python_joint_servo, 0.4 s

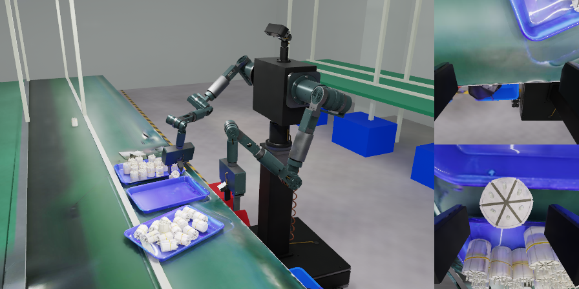R joints -39 100 40 -52 13 106 -60, 508 -141 68, 7 -36 -93, 98 19 0, 57. L joints -109 -88 102 -114 -8 132 -17, 427 419 153, -1 -1 -100, 2 -100 1, 80. Camera 950 1675 884, -32 -88 -34, -94 35 0
right.servo_j([-0.682, 1.737, 0.702, -0.913, 0.227, 1.849, -1.048])
right.gripper.move(0.057)
left.servo_j([-1.901, -1.542, 1.773, -1.990, -0.139, 2.312, -0.296])
left.gripper.move(0.080)

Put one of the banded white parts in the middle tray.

right.servo_j([-0.705, 1.733, 0.698, -0.876, 0.216, 1.795, -1.048])
